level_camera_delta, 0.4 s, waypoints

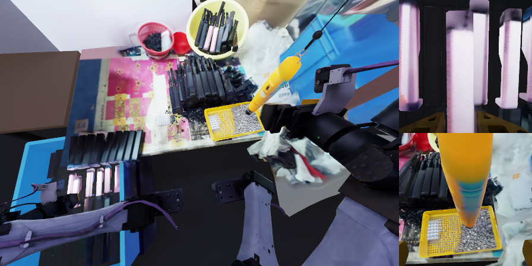R 229 262 175, -11 54 83, 99 -1 14, 93. L -503 690 -56, 2 93 36, 97 -11 24, 22. Camera 565, 7 93 35, 100 -8 0

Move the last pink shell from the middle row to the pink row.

R500500500 L482501524501502508489
